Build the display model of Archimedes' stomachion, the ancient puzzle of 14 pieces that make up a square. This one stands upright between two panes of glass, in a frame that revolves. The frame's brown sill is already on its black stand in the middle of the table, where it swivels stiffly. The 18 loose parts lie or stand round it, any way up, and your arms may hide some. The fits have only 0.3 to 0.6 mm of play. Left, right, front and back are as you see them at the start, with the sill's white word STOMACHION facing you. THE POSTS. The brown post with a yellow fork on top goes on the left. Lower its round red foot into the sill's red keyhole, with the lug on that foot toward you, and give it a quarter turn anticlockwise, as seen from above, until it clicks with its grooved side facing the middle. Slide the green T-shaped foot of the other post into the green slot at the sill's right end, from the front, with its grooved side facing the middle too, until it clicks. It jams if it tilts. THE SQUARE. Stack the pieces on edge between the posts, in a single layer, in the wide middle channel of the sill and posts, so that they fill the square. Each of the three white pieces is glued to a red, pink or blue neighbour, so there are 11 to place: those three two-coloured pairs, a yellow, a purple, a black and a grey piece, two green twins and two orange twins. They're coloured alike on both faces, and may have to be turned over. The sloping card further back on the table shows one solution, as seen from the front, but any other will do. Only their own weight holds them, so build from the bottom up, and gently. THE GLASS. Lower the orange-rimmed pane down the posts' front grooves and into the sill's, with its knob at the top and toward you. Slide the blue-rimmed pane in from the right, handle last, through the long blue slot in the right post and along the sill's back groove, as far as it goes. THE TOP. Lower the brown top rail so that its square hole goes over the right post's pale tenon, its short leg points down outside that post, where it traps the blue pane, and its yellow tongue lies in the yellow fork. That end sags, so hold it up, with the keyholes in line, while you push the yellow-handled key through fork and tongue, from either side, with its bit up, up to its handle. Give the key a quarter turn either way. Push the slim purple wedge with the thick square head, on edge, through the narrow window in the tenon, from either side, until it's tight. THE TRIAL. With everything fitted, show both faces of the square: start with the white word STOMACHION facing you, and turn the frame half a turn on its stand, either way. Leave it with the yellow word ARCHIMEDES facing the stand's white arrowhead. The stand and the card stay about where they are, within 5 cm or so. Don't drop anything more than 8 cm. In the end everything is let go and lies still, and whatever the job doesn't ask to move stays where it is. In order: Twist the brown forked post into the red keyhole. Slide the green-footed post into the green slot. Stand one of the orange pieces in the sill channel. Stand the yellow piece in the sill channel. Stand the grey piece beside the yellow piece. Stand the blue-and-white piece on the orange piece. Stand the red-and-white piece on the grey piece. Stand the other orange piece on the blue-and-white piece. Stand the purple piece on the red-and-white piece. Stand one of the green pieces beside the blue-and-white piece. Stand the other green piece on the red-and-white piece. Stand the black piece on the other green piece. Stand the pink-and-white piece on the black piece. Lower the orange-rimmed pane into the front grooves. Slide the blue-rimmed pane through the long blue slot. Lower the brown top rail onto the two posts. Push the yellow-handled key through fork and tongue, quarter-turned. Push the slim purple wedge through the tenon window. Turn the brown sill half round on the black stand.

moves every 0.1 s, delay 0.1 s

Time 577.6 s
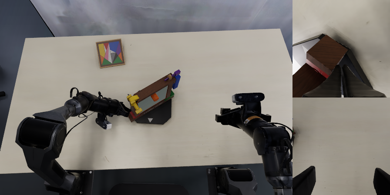C568 R574671306500582557600499500069 L479717320562578504434549557000

L514502474512517511500
L513502475513518511500
L512502476513519511500
L511503477513519512500
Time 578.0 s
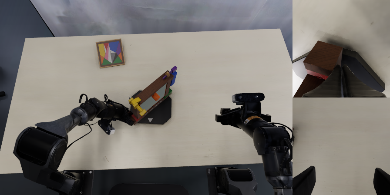C568 R574671306500582557600499500069 L481717316551585511436529571000

L511503478513519511500
L511503479513518511500
L511503479514519510500
L512504478514519510500
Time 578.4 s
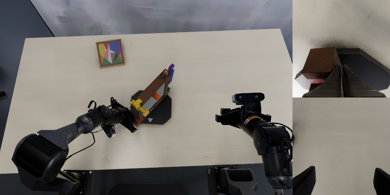C568 R574671306500582557600499500069 L483717314541589520445506583000

L512503479514519510500
L512503480515520510500
L513503480515521509500
L513503480515520509500
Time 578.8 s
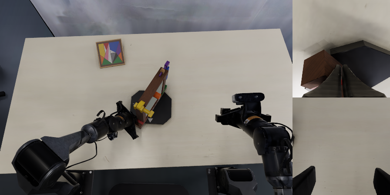C568 R574671306500582557600499500069 L486716312535588531458485590000

L514503481515521509500
L514504481516521508500
L516504481516521508500
L519504481517521507500
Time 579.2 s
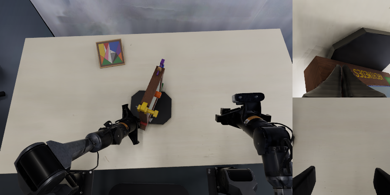C568 R574671306500582557600499500069 L489716310533584543475464590000

L526504480517517504500
L533504480518513502500
L540503483516506498500
L544503487514499495500
